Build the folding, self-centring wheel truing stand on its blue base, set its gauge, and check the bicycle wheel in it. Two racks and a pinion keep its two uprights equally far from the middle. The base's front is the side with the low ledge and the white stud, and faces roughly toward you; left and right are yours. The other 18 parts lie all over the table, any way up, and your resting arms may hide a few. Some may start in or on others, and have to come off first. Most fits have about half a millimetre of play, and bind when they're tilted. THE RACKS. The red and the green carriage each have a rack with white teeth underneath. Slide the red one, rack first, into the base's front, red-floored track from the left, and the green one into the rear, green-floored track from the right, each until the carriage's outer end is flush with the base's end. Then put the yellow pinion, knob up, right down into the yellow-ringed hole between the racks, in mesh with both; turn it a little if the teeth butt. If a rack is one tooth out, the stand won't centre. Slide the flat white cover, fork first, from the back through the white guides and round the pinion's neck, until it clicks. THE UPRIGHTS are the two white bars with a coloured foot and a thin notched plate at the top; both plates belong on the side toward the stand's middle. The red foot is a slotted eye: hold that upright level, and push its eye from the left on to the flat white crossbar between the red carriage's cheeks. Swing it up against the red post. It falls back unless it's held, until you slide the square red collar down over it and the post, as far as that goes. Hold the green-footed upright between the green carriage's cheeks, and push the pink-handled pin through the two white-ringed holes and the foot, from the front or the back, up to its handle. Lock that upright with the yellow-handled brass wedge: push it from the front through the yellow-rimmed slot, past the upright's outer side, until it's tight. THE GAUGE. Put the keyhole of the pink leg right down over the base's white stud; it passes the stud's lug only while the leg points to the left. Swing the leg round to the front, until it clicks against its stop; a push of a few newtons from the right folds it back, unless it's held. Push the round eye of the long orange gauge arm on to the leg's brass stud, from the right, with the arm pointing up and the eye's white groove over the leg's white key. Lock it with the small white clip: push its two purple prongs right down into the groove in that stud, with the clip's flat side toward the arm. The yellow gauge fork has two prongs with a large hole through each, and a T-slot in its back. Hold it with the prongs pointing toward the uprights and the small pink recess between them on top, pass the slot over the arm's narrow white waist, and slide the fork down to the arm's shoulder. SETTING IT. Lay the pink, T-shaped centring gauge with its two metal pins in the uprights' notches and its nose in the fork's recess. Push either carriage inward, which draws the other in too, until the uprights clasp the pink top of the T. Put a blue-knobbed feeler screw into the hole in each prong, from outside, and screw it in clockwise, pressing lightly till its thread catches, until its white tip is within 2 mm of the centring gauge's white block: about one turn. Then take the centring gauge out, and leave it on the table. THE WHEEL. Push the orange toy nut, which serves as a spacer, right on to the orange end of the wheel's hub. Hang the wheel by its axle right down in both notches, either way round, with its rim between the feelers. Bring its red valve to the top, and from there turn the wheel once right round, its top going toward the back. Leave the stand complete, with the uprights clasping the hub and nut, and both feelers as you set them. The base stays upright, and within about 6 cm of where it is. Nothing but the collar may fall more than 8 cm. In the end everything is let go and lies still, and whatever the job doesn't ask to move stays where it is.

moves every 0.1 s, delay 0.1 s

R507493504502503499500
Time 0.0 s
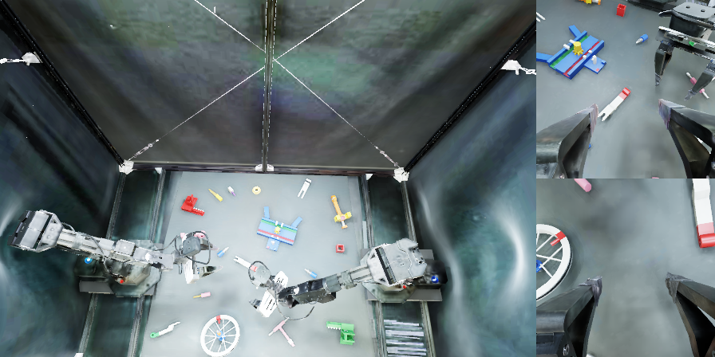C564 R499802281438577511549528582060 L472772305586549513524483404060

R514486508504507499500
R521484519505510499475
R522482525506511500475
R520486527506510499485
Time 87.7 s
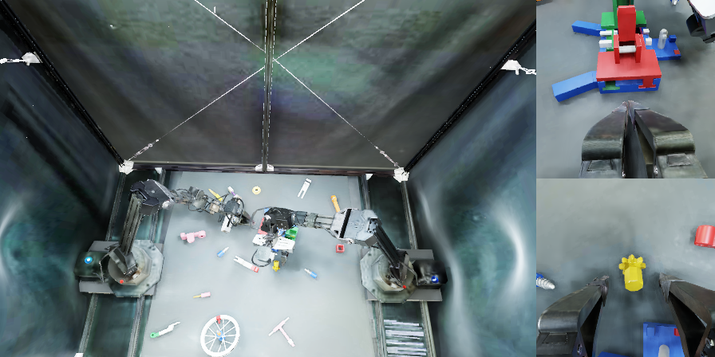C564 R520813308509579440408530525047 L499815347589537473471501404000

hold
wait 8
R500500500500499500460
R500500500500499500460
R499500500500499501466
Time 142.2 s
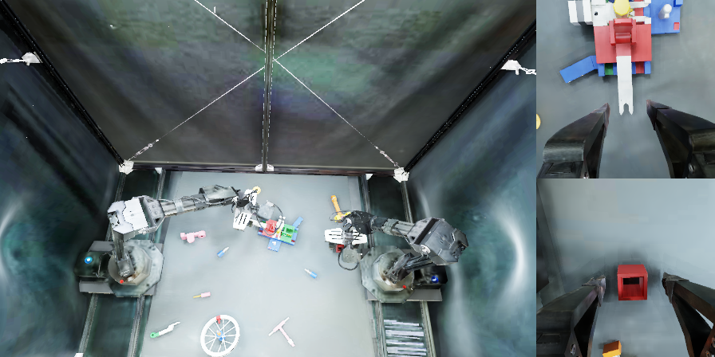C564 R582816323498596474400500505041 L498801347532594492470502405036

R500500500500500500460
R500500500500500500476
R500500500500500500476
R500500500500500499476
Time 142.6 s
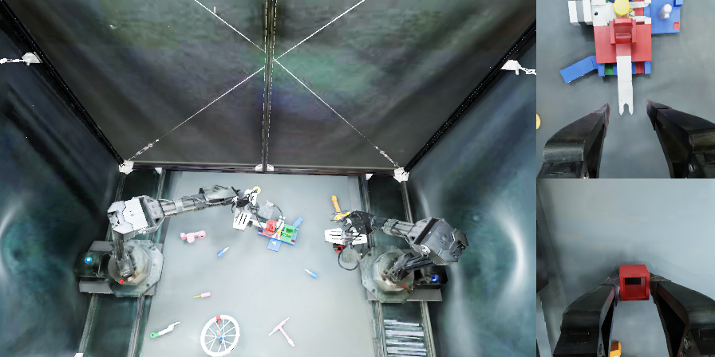C564 R582816323498596474400499505025 L498801347532594492470502405036

hold
hold
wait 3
R500496499
R500491499
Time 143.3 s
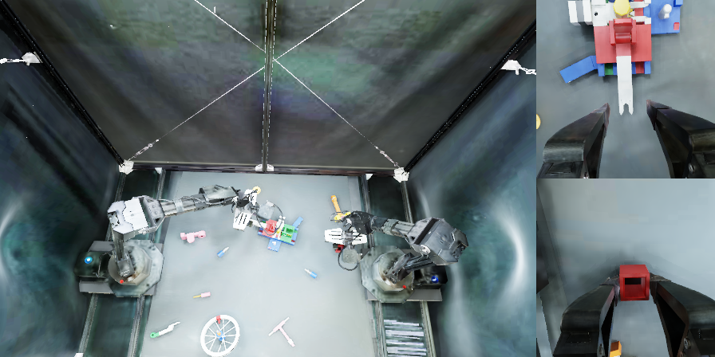C564 R582816323499596473400500505025 L498801347532594492470502405036

R500482500
R498473502
R490468501
R484466499
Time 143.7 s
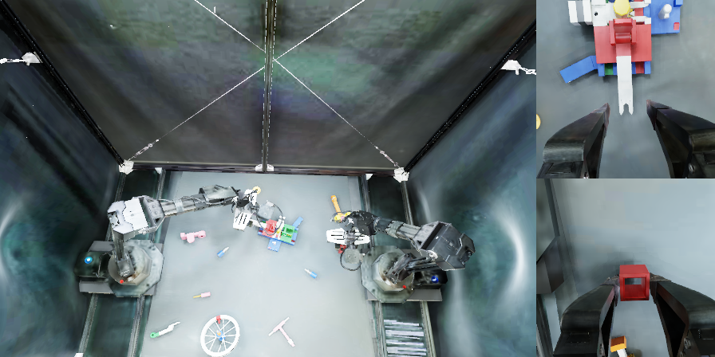C564 R583809321501596472400502505025 L498801347532594492470502405036

R473470494
R466474490
R461478487502499502490
R459482486502499503490
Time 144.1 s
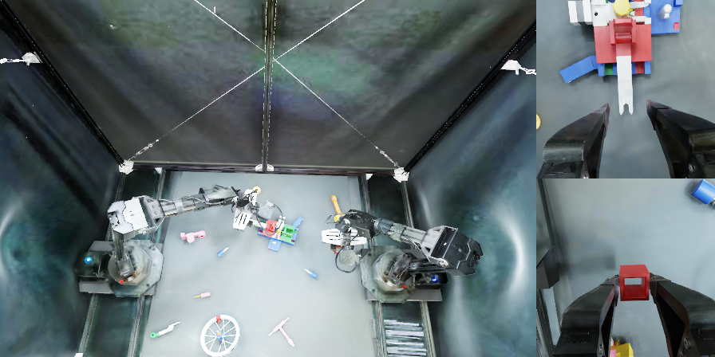C564 R574801317501596473400502505025 L498801347532594492470502405036

R458487485
R456489485
R456492483
R455494483
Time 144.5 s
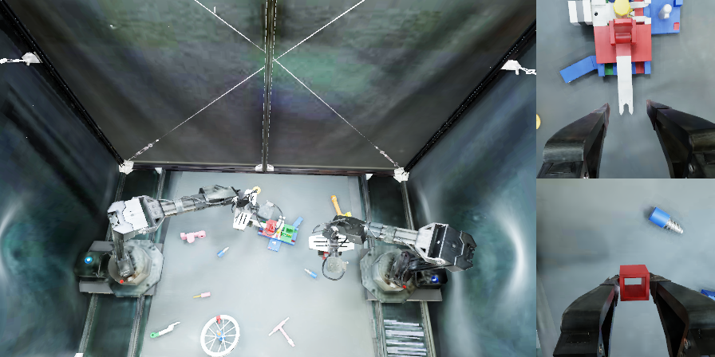C564 R561798311501596474400502504025 L498801347532594492470502405036

R454496484
R454498483
R454500483
R455501483
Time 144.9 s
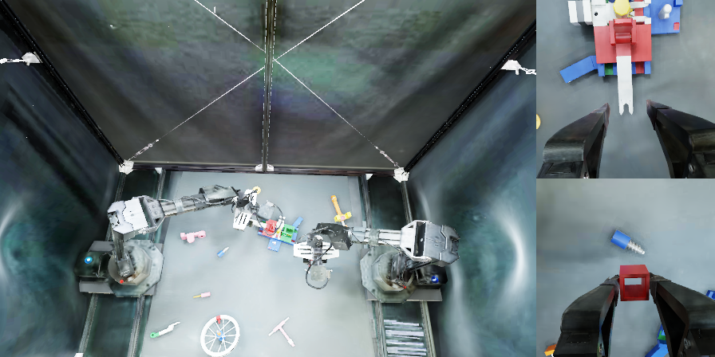C564 R548799305501596474400502504025 L498801347532594492470502405036

R455504483501499503490
R456507483
R456508484
R462512487500500503490
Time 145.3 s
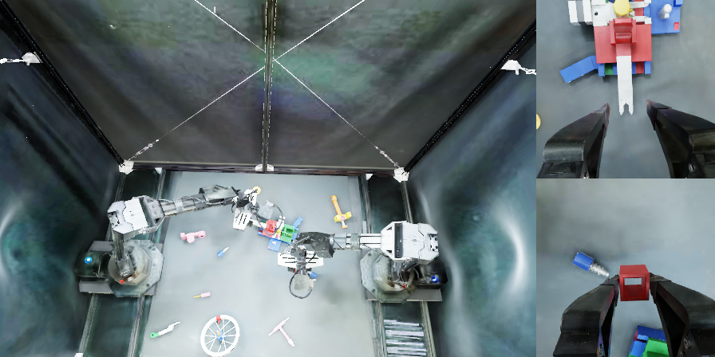C564 R535804299502597474400503502025 L498801347532594492470502405036

R469514490500500503490
R475513493500501503490
R478509495500501503490
R480506495500501503490
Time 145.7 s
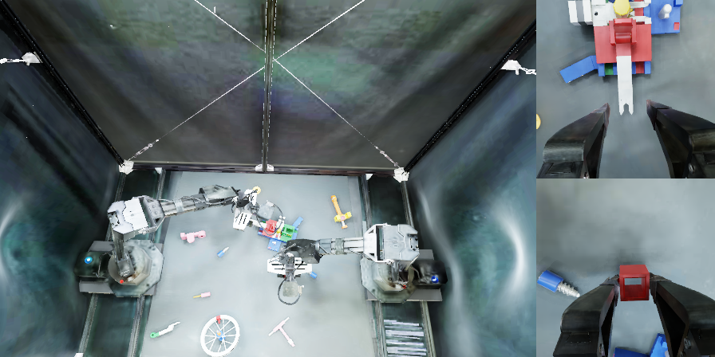C564 R529811296503597474400503502025 L498801347532594492470502405036

R483501496500501504490
R487500498500501504490
R489500500500501504490
R490501500500500503490
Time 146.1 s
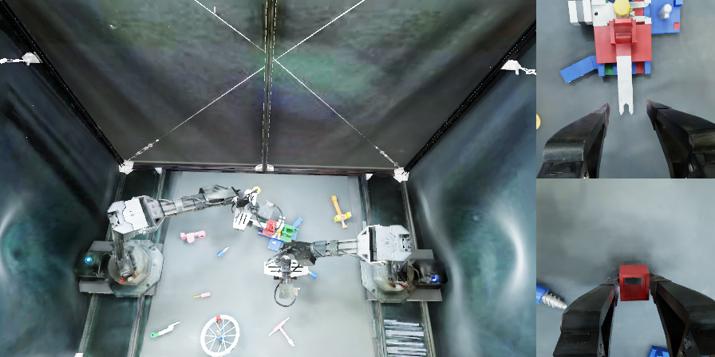C564 R527814295502597474400503502025 L498801347532594492470502405036

R492501500500500503490
R492500501500500503490
R492499500500500503490
R493499500500500503490
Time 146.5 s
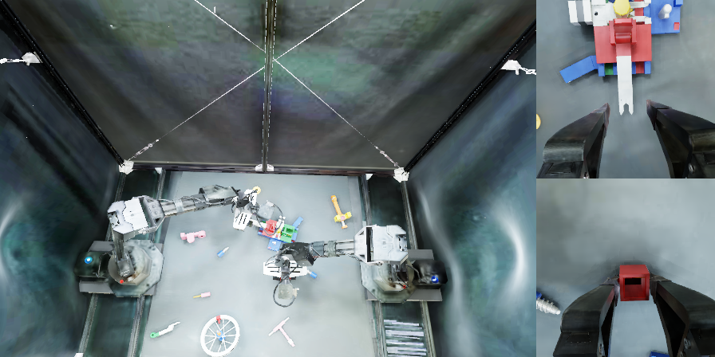C564 R526816295502597474400502503025 L498801347532594492470502405036

R493498501500500503490
R494498501
R495498500
R495498500
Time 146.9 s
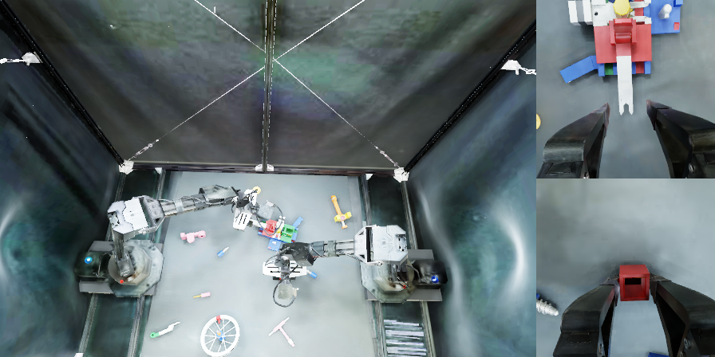C564 R526816295501596474400501502025 L498801347532594492470502405036

R495498501
R495498501
R495498501
R495498501
R496498501
R494498501
R495498501
R495498501
R496498501
R495498501
R495498501
R495498501
R495498501
R495498501
R497498501
R499499500
R499499500501500502522
R498499501501500502522
R498498500500500501518
R497496500
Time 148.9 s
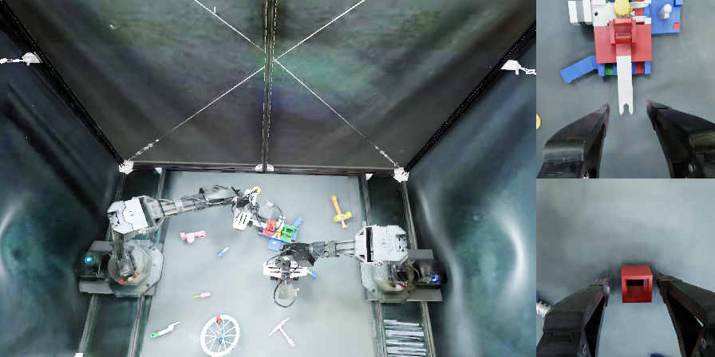C564 R526817295500597474400501503044 L498801347532594492470502405036

R496495501
R495495501
R496495501
R495489502
R496483504
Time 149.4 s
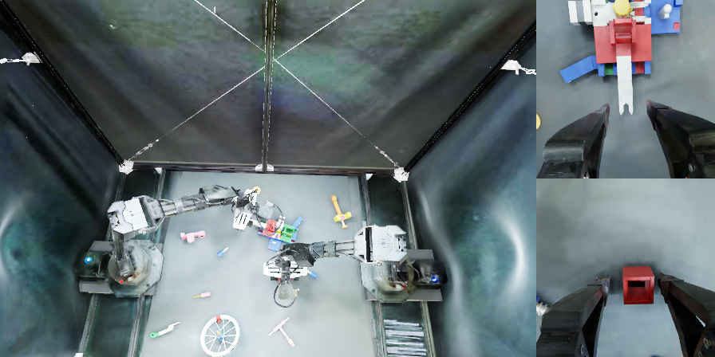C564 R527817294501597474400502502045 L498801347532594492470502405036

R496472507
R495462510
R496461513
R497464514502502502500
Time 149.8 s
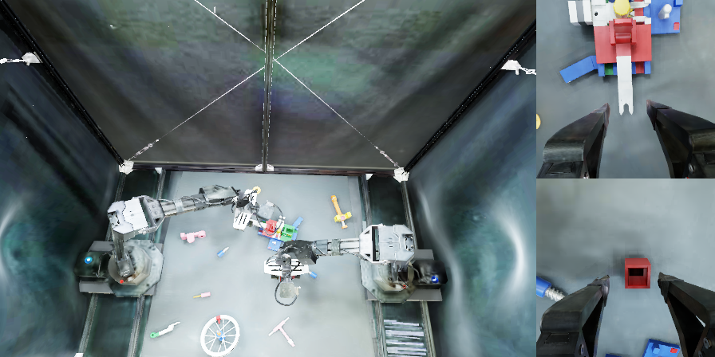C564 R527807296501596474400502501045 L498801347532594492470502405036

R499463517502502502500
R501460520502501502500
R503459522
R504459524502501502500
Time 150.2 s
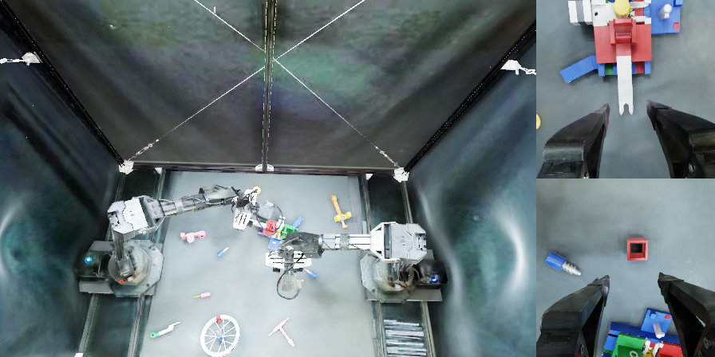C564 R529796301501597475400501502045 L498801347532594492470502405036

R505460526
R506461526502500501500
R508463529
R509465531503500501500
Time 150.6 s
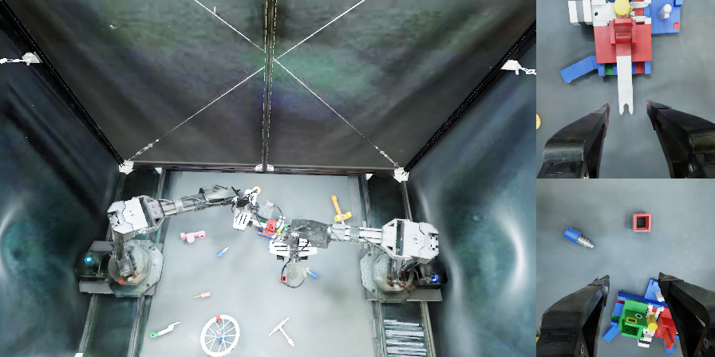C564 R531785308501597477400501502045 L498801347532594492470502405036

R509467532503501502500
R511469534503501502500 L496494497
R512472535 L493487495
R513475537502500501500 L492480493
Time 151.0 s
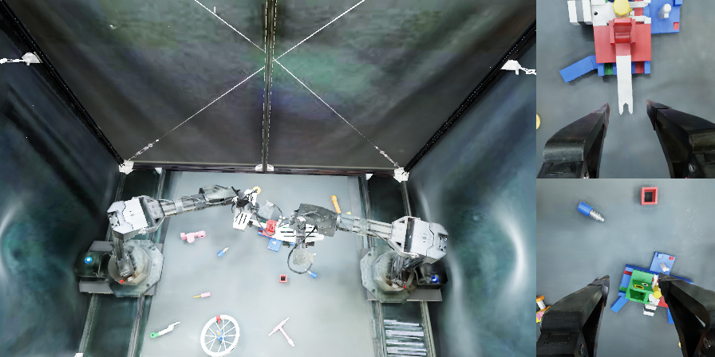C564 R536774319501598479400501502045 L498800346532594492470502405036

R514480539503501501500 L489477483500500500511
R515485540503501501500 L489476473500500501511
R515489541503501501500 L490476466500500501506
R515498541503501501500 L496481460500499503507
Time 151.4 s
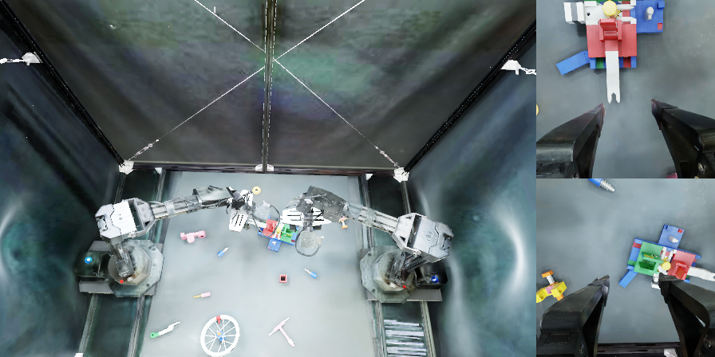C564 R542770332501598481400501502045 L495792340532594493472502404047

R515506540503501501500 L500486459500498505507
R515512538503501501500 L502490459501498506500
R514524531503501500500 L509492460501498505500
R513535524 L516493462502497504500
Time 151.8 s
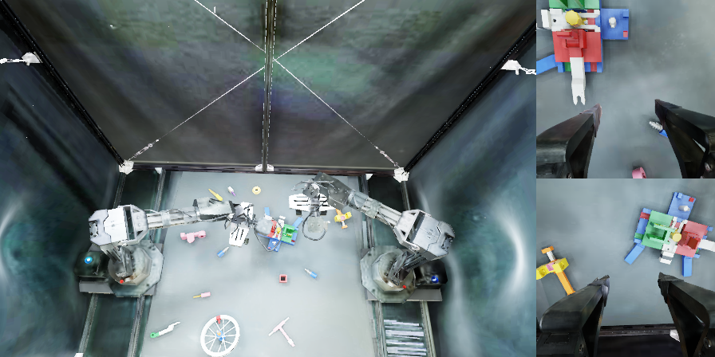C564 R547772344499599485400499502045 L495789327526596494476500403053

R511539520502501499500 L518496463502497505500
R508528512 L521503464501497507500
R505514507 L523507465501497507500
R503506503 L523509468501497507500
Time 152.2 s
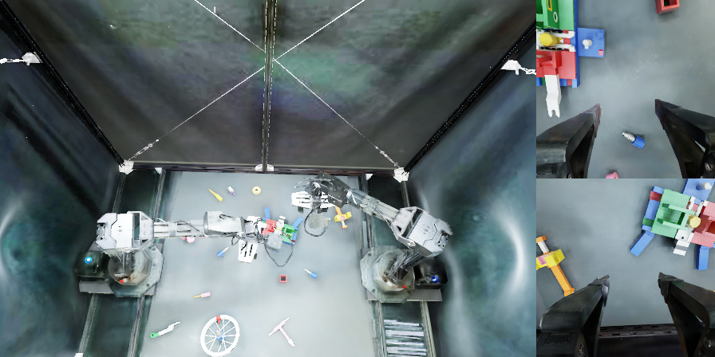C564 R549781349498599487400498503045 L502788314520598496482499402053

R503505501 L526511469502497506500
R503505501 L528513471502497506500
R503505501 L527513473502497506500
R502503502 L527516475502497506500
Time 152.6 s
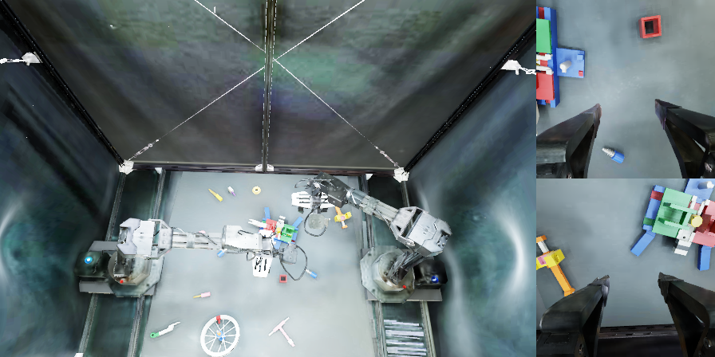C564 R549781349499599487400499503045 L511792305513599498487500401053

R501502502 L528517477501496506500
L527517480501497506500
L519511486501498504500
L513511489501498503500
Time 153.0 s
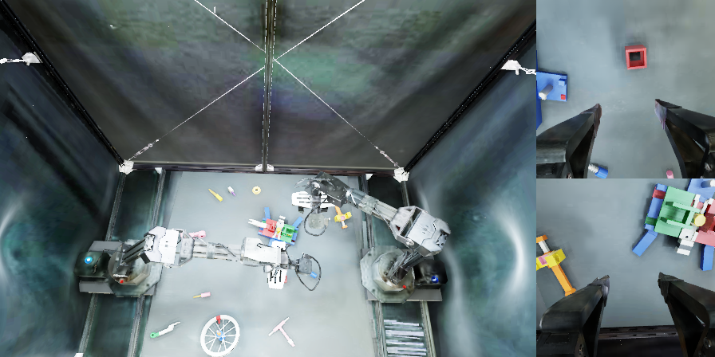C564 R549782349499599487400500503045 L519798298506600499492499400053

L511512492501498503500
L511512493501498503500
L510510493
L508508494501499501500
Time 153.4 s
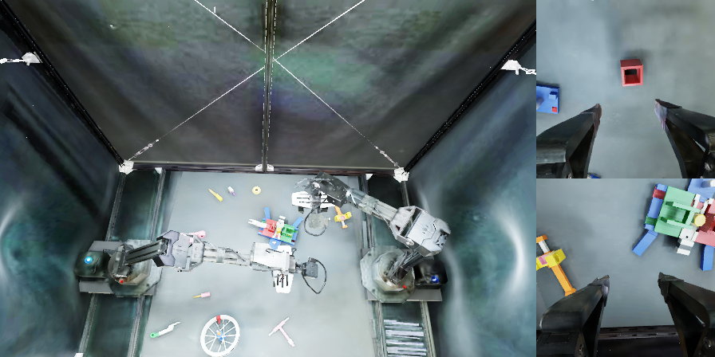C564 R549782349499599487400500503045 L523802296503600499495500400053

L506506494501499501500
L506506494501499501500
L506504495501500501500
L505505494501500502500
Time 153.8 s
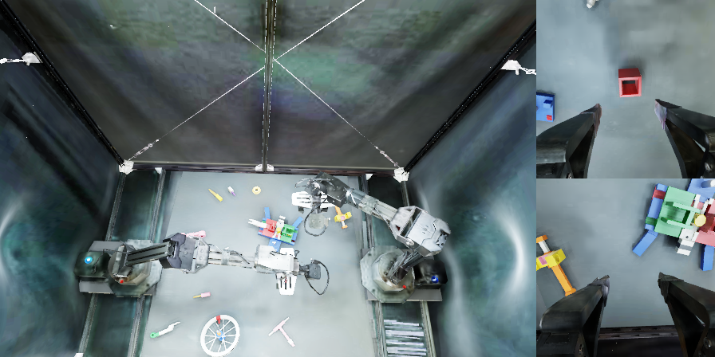C564 R549782349499599487400500503045 L525805295501600500496500400053

L504504495
L503501497
L502499497
L501498497
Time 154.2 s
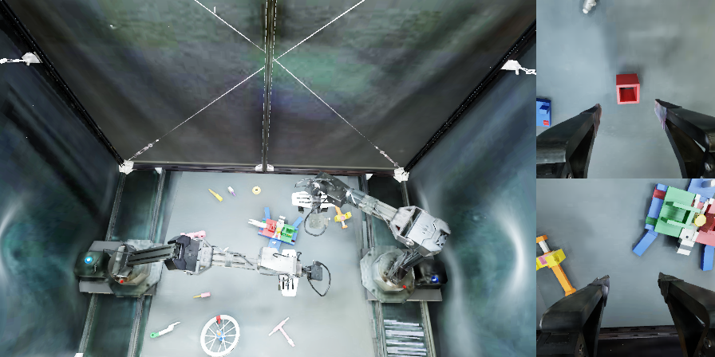C564 R549782349499599487400500503045 L526806295500600500497500400053

L501498498
L501498497
L501497498
L500499498
L500499498
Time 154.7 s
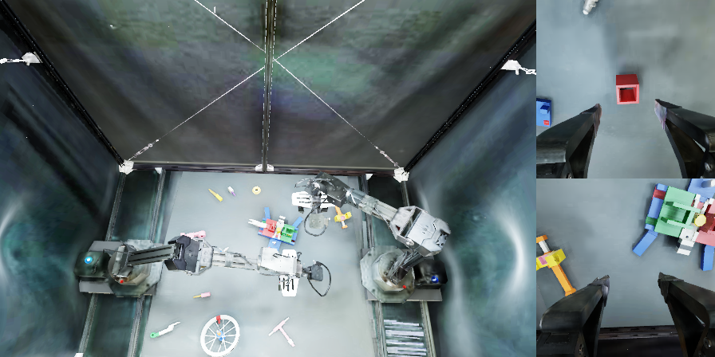C564 R549782349499599487400500503045 L526806294500600501497501400053

hold
hold
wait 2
L500508500
L499516500500500499500
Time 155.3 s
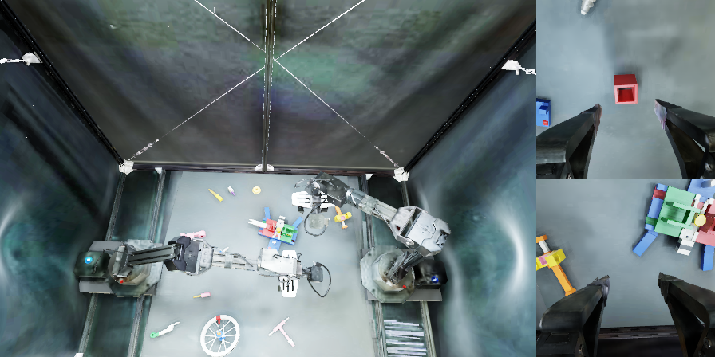C564 R549782349499599487400500503045 L526806294501600501496501400053

L498521500
L497519500
L497516501
L497515500
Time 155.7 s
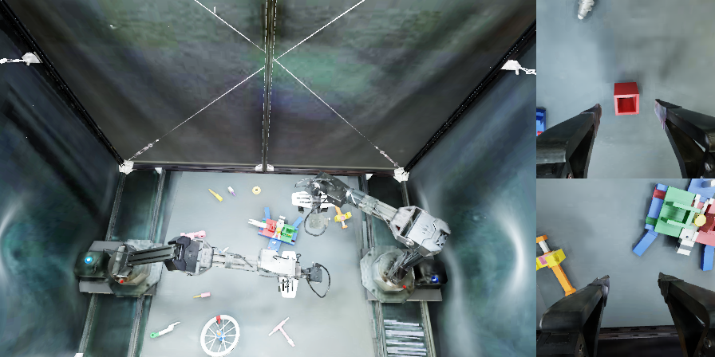C564 R549782349499599487400500503045 L527811294502600501496501400053

L497516501
L496515500
L496513501
L496512501
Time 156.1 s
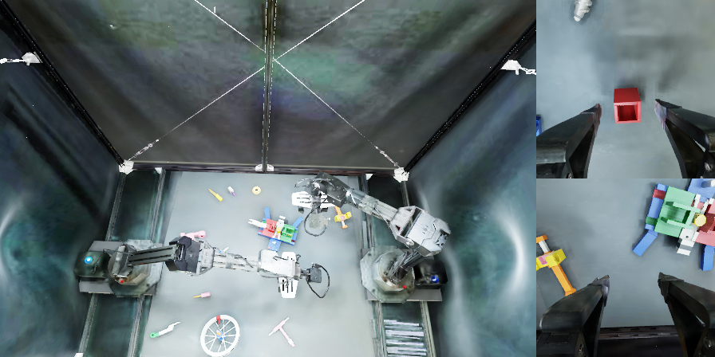C564 R549782349499599487400500503045 L527814294502600501496501400053

L497512501
L497511501
L496509500
L497506500
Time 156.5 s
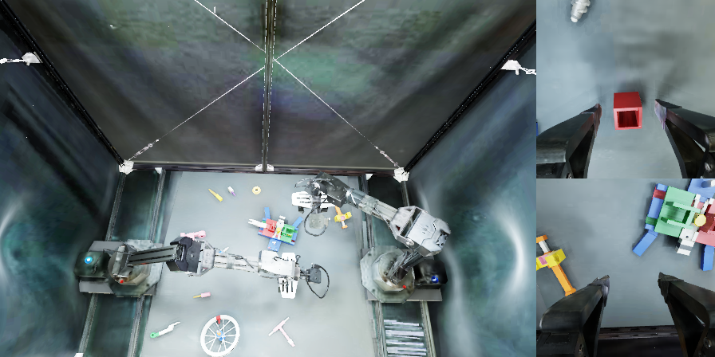C564 R549782349499599487400500503045 L527815294502600501496501400053

L496506500
L496506501
L496506500
L498504500
L499503501
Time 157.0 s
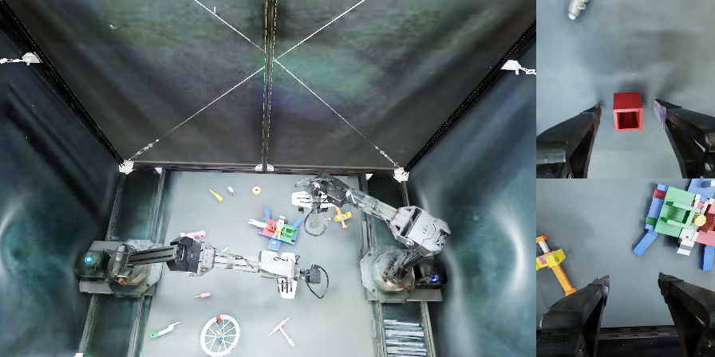C564 R549782349499599487400500503045 L526817294501600501496501400053

hold
hold
hold
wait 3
L499499500500500499460
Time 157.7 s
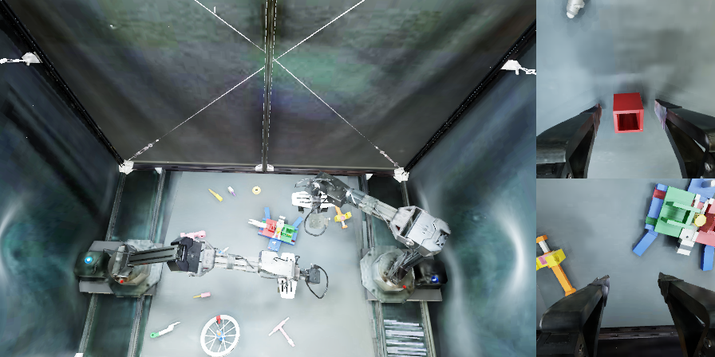C564 R549782349499599487400500503045 L526817294501600501496501400053

L500499500500500499460
L500498500500500499460
L500498499500500500476
L500497498500500499476
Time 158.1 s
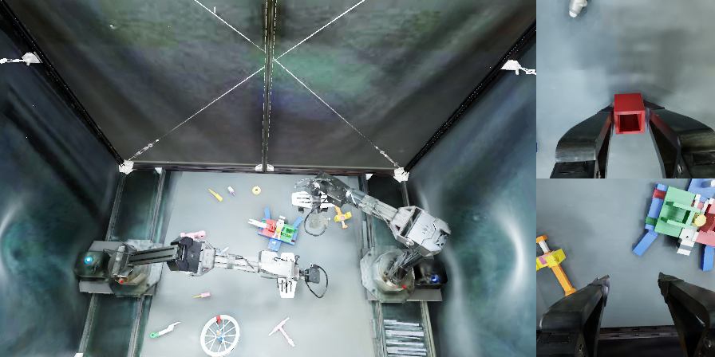C564 R549782349499599487400500503045 L526818295501600501496501400025

L500497498500500499476
hold
hold
L500498499
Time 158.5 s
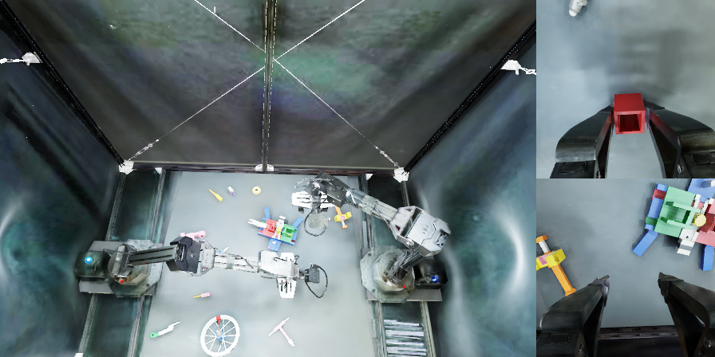C564 R549782349499599487400500503045 L526818294502600501497501400025

L501498499
hold
L501498500
hold
L501498503
L501499503
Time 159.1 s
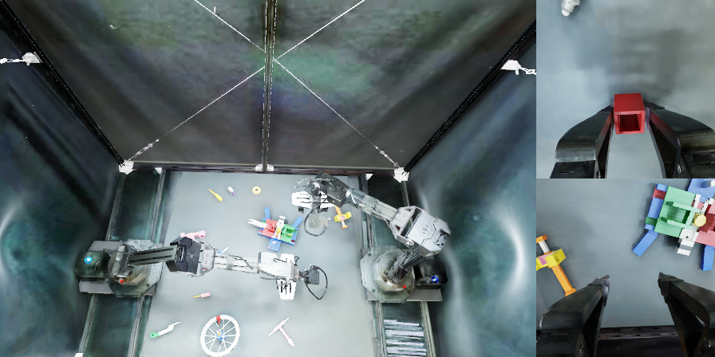C564 R549782349499599487400500503045 L526817294502600501496501400025

L502498502
L501499502
L501499503
L501499502
L501498502
L501498501
L501499502
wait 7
R504489499 L500495500
R508478497502500499500 L500490500
R516470490503500500500 L500485500
R521468486504500501500 L501480500
R525470481504500501500 L502478499
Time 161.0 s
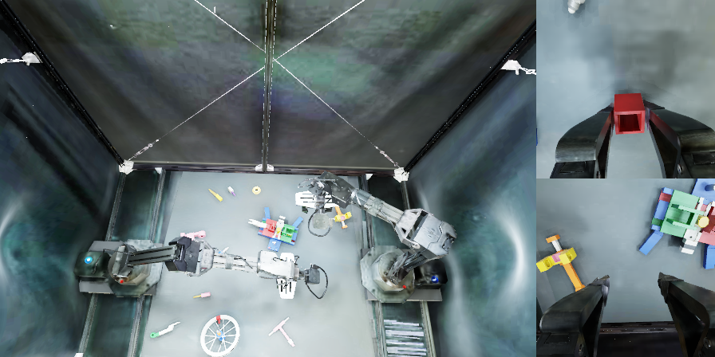C564 R554775347500599489400500503045 L525814294501600501496501400025

R528476476504499500500 L500481502499501497490
R529480474503499500500 L499482503499501494490
R530482474503499500500 L497484504498502493490
R531485474503499500500 L492487511498502491490
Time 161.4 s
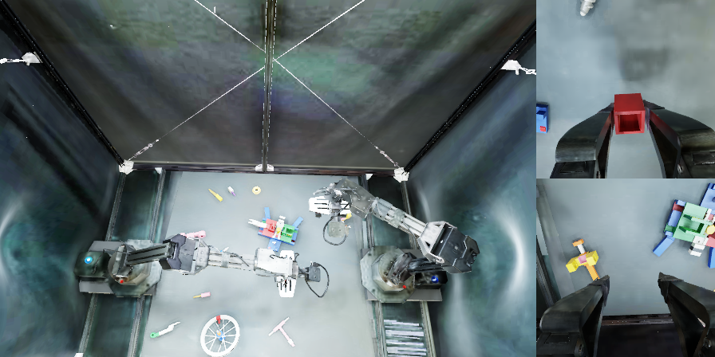C564 R564767339500600493400500503045 L526806295508600500495500400025

R532487474503500500500 L487488515498503489490
R532490473503500499500 L484489520498503487490
R531500474504500499500 L480491525497502486490
R529511474504499499500 L476496528497502485490
